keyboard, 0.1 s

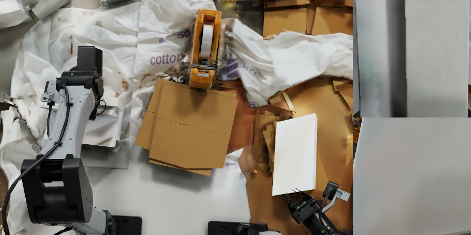R 284 885 -28, -52 36 77, 44 89 -13, 13. L -263 914 199, -37 93 3, 11 1 99, 51. Camera 983, 0 98 17, 100 0 0

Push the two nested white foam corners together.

R> d4 r15 w10 l2 x5 L> r6 w1 z15
